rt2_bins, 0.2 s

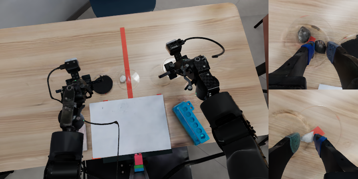R 404 -167 36, 38 14 -92, 34 -94 0, 21. L 381 191 32, 45 9 -89, 16 -99 -2, 19. Camera 150 15 748, 24 -3 -97, -11 -99 0

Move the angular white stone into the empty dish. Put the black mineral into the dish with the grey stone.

0 129 127 124 128 128 127 255 130 130 124 129 128 128 255
